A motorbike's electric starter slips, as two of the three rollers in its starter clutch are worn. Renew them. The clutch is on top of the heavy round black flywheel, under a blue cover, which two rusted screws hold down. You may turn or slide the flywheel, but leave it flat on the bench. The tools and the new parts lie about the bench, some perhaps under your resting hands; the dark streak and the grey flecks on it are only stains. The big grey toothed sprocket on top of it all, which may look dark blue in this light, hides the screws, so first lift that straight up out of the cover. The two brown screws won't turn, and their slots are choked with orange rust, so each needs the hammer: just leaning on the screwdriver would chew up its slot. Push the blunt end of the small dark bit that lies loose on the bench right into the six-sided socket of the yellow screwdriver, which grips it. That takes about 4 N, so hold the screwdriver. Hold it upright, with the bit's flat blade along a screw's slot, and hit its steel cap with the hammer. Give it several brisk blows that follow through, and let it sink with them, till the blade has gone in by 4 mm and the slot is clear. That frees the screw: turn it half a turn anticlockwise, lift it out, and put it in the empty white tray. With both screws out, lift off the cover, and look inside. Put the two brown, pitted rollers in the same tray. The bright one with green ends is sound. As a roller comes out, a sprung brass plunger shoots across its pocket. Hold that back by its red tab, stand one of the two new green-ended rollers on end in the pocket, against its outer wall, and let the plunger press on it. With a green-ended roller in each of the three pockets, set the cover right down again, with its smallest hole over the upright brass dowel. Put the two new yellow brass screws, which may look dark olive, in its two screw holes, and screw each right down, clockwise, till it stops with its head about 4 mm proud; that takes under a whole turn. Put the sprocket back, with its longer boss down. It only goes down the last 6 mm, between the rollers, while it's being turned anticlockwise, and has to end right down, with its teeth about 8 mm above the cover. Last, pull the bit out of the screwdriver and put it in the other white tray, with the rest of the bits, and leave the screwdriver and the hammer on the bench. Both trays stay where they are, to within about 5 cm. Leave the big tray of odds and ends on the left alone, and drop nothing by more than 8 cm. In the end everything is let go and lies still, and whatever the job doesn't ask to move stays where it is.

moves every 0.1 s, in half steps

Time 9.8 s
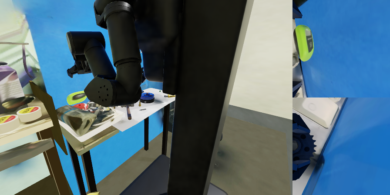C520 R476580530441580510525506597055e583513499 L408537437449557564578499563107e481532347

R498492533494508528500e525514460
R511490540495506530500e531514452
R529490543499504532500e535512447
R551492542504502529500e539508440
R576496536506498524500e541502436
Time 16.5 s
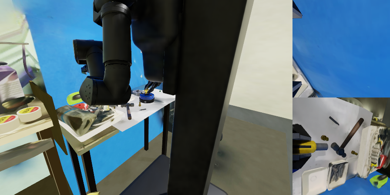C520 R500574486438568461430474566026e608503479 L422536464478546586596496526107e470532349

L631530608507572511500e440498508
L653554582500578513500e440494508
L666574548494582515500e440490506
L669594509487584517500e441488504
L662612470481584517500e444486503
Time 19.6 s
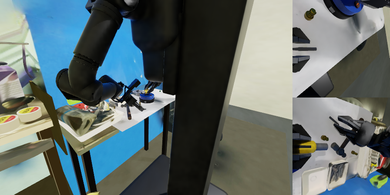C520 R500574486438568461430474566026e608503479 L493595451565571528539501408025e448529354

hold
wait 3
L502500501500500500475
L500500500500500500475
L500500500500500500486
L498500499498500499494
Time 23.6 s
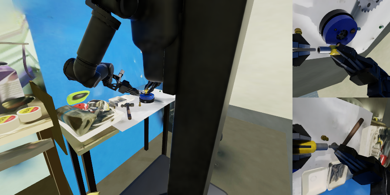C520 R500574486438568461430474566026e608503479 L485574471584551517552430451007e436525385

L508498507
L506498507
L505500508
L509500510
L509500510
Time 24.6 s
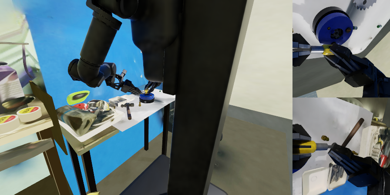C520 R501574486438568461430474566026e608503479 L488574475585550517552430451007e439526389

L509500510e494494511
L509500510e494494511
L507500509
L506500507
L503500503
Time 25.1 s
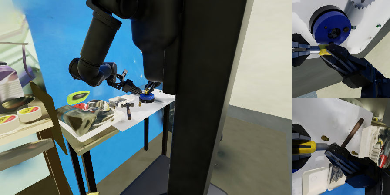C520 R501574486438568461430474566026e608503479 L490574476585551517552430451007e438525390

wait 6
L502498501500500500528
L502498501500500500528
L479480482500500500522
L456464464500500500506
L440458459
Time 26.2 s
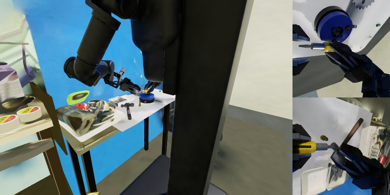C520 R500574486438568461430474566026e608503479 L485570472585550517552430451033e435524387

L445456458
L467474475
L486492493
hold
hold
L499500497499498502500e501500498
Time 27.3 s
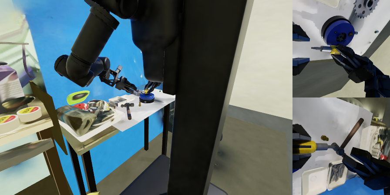C520 R500574486438568461430474566026e608503479 L480569470579557523560436452033e431523380

L506528500506490513500e504506478
L504532501505488515500e506506477
L504532501505486517500e506506477
L504530501506484519500e505506474
L504528501506482519500e507504470
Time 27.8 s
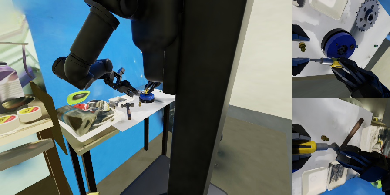C520 R501574486438568461430474566026e608503479 L480577471564567537576450458033e433524374

L503526499506482519500e507504470
L500526496506480519500e507504469
L498522493504478518500e508504467
L498520489502478518500e510504467
L494514487502478518500e509502469
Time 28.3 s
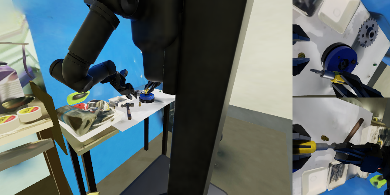C520 R501574486438568461430474566026e608503479 L478582471545574550589465472033e435525368

L492512482502478518500e508502467
L491510478500476517500e508500467
L491508473498476516500e509500469
L490506471498478516500e508500471
L490504469496478516500e508498473
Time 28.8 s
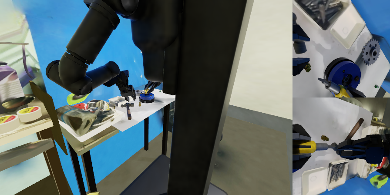C520 R501574486438568461430474566026e608503479 L474584466516580557599484495033e437525360

L489502466495478513500e507498475
L489500466495480513500e507498475
L488500464495482513500e506498477
L492500465494484511500e506496479
L491500467495486509500e504496482
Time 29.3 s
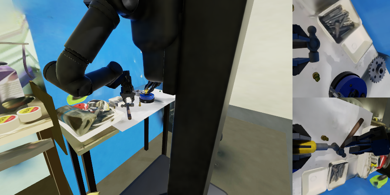C520 R501574486438568461430474566026e608503479 L470584457496584555599496513033e438524355

L493498472495488507500e504498484
L496498475496490505500e505498487
L498498482497494503500e503498491
L499500487497496503500e502498494
L498500493e501500498
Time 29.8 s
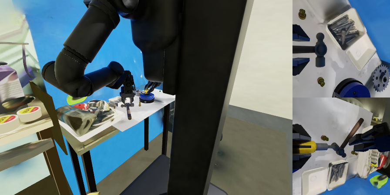C520 R501574486438568461430474566026e608503479 L469584453489585552598500520033e439524352

hold
hold
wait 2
R500460500
R500420500
R500398500
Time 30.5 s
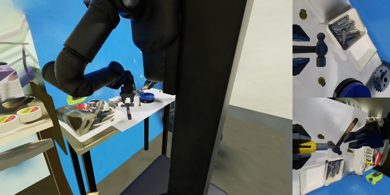C520 R500564486438568461430474567026e610500479 L469584453489585552598501520033e439524352

R502400501
R502400501
R502400501
R500442500530472517490
R499480502556442533490
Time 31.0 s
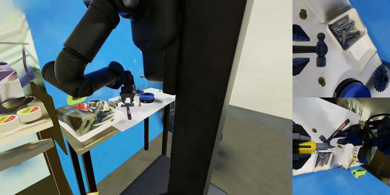C520 R500544486437568462424459550026e614494479 L469584453489585552598501520033e439524352

R504504500562432535490
R502504505561432537490
R502500505561430537490
R500500506563432538490
R498498506562432540490
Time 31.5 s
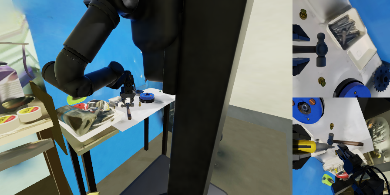C520 R501545485438568461440427468026e609494489 L469584453489585552598501520033e439524352

R497496508562432540490
R495494509564432541490
R492488505562434540490
R490486505561434542490
R492488504565430543490e545430506
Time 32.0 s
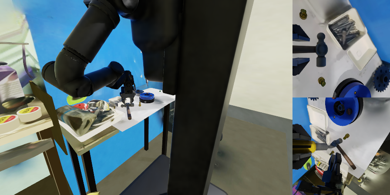C520 R500545487437568463495448415026e604502488 L469584453489585552598501520033e439524352

R499490497575418547490e569374521
R511494481583400547490e566360524
R516496463559420532490e543400516
R519500454531446514490e522440510
R515504469504482500490
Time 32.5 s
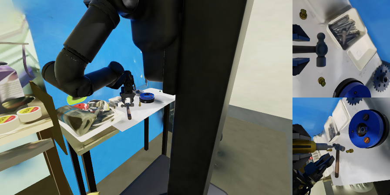C520 R501544486438568461544489411026e613485490 L469584453489585552598501520033e439524352

R503500497
hold
hold
hold
R498510512502502501490e497494508
R497538542506506502490e494482523
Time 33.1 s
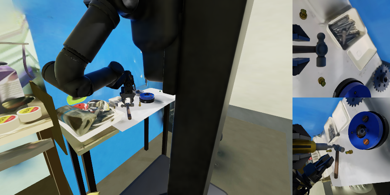C520 R500546488437568463543491410026e613484492 L469584453489585552598501520033e439524352

R504570572510510502490e487470540
R514588588513514499490e482466549
R523584583512512496490e481470546
R522560555508508496490e484480532
R511528521503504497490e493490514
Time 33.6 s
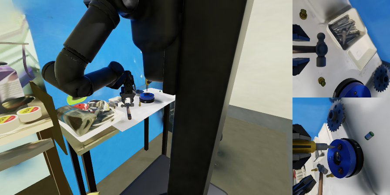C520 R502561506434571476535501406026e609477501 L469584453489585552598501520033e439524352

R506510502
hold
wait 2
R499504502
R499508502
R499506502
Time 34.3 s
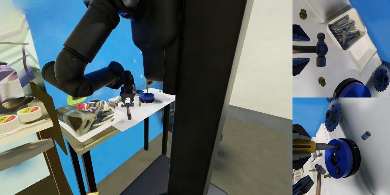C520 R503563506434571476535500406026e609477502 L469584453489585552598501520033e439524352

R500504500
R499504502
R499504502
R499506502
R500506500
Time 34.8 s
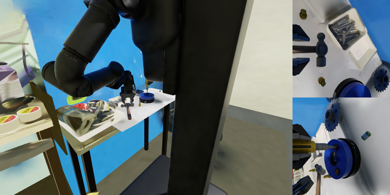C520 R503564506434571476535500406026e608477502 L469584453489585552598501520033e439524352

R502504501
R504504501
R504504501
R504504501
R504504501
R504504501
R504504501
R504504501 L499526502e504502500
R504504501 L499570502e513508500
R504504501 L501582496e516510502
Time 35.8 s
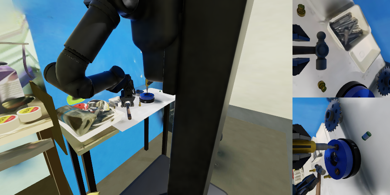C520 R503564506434571476535501406026e608477503 L468592453489585552598501520033e440525352

R504504501 L505546493e511506500
R504504501 L503512499
R504504501
R504504501
R504504501
R504504501
R504504501
R504504501
R504504501
R504504501 L500500500500498500467
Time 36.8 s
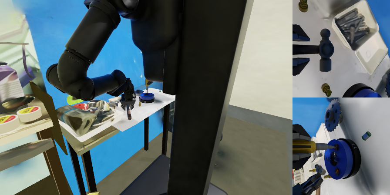C520 R503564506434571476535501406026e608477503 L469595453489585552598501520033e441525352

R504504501 L500500500500498500467
R504504501 L501502498500500500478
R504504501 L499502497500500500481
R504504501 L499502497500500500481
R504504501 L499502497500500500481
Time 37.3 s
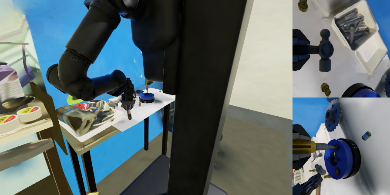C520 R503564506434571476535501406026e608477503 L469595453489585552598500520020e441525352

R504504501 L511456487
R502504501 L522410476
R502504501 L531382479
R504504501 L529380479
R504504501 L517428489
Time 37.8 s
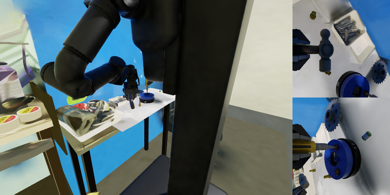C520 R503564506434571476535500406026e608477503 L474574447489585551598500520020e441524349

R504504501 L504474501
R504504501
R504504501
R504504501
R504504501
R504504501
R504504501
R504504501
R504504501
R504504501 L499500502e499500502
R504504501 L492500510503500503490e499500504
R504504501 L484500522506498507490e498502506
R504504501 L478500532510498508490e496502511
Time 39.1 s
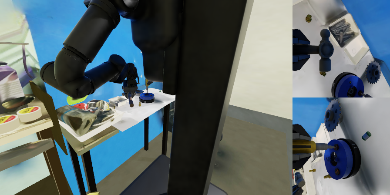C520 R503564506434571476535500406026e608477503 L472572450486583554598503521020e440524350

R504504501 L473496543515498512490e495502513
R504504501 L466494551518498515490e494502517
R504504501 L463488559520498516490e493504519
R504504500 L459482564523500519490e492502523
R504504500 L459474570528502523490e491502524
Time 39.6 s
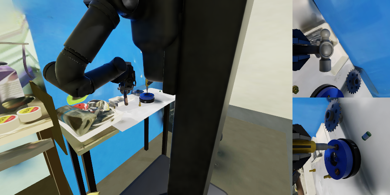C520 R503564506434571476535500406026e608477503 L462569465473568568596515524020e438524354

R504504501 L460466575529504526490e490502526
R502504501 L465456579531508526490e489502530
R502504501 L470446581532510529490e488500532
R504504500 L478440577533514531490e488500532
R504504500 L490432575533518533490e486498531
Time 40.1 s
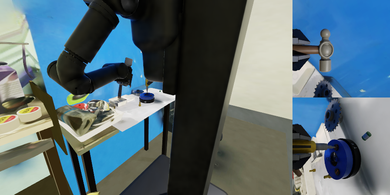C520 R503564506434571476535500406026e608477503 L454556484466537587592533522020e436524361

R504504500 L500428570531520537490e486498533
R504504501 L514424567530524539490e488496534
R504504501 L527426559530528541490e486496533
R503504499 L538430552528528540490e486494533
R503504499 L550436544525530541490e486494533
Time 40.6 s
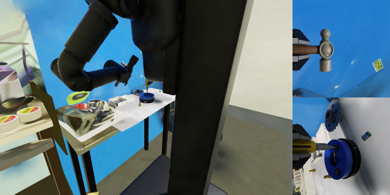C520 R503564506434571476535500406026e608477503 L458538498479505598580558515020e432523368

R504504501 L559444537523532542490e486492531
R504504500 L562456527520530544490e487492529
R504504500 L565466520518530543490e490492528
R504504500 L568476512515528542490e490492526
R504504500 L563486508511526540490e491492524
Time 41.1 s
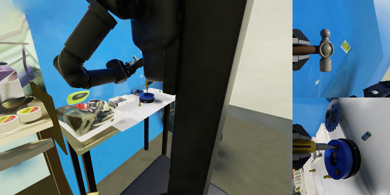C520 R503564507434571476535501406026e608477503 L475527505511485598553585507020e429521376

R502504501 L562494506510524538490e492492523
R503504499 L552500502509520533490e492492521
R504504500 L545506499507518528490e494494517
R504504500 L535506498504514523490e495494513
R504504500 L526506499503510516490e496496511
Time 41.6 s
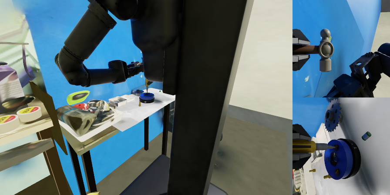C520 R503564507434571476535500406026e608477503 L486528505530485594530595506020e428520380

R504504500 L517502500503506510490e499498508
R504504500 L508500501e500500504
R503504499 L504500501
R503504499
R504504500
R504504500 L504498500
R504504500 L504498500
R504504500
R504504500
R503504499
R503504499 L504510501499500508490
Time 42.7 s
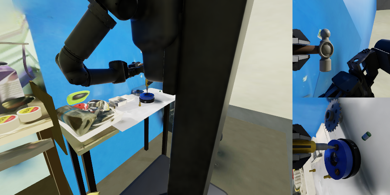C520 R503564507434571476535501406026e608477503 L488528505532485593527596506020e428520380

R504504500 L506522502496500516490
R504504500 L505532504495500519490
R504504500 L504530506495500519490
R503504499 L500520504498498512490
R503504499 L502518501498498512490
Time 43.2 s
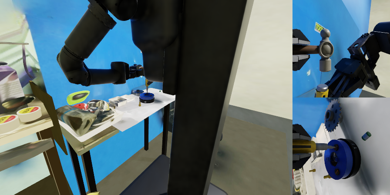C520 R503564507434571476535501406026e608477503 L489534505534492594513599503020e427519382

R504504500 L504526500496500516490
R504504500 L506530500496500518490
R504504500 L506530502496500518490
R504504500 L504520501498500512490
R504504500 L502520501498498512490
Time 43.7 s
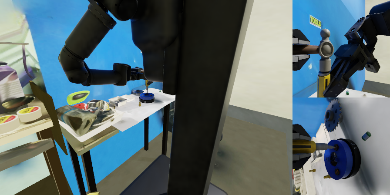C520 R503564507434571476535501406026e608477503 L491540505535500594500600501020e427519384

R503504499 L504526500496498516490
R503504499 L507536498494500517490
R504504500 L507546494491500518490
R502504501 L503550492490498516490
L495538492489498502490
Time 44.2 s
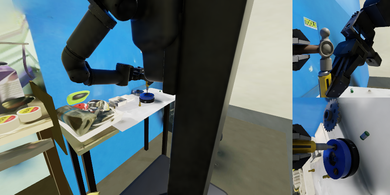C520 R503565507434571476534500406026e608477503 L493540506535501594488599504020e428519386

L488526491489500490490
L484512492493500485490
L483500494497498486490
L486494497498498489490
L489482500501498485490
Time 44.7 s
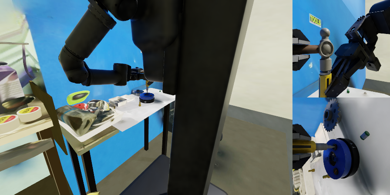C520 R503565506434571476535500406026e608477503 L491541505535500594500600500020e427519384

L490472503504498482490
L489470502504500482490
L489472502504500482490
L490480503502498488490
L498504499499498502490
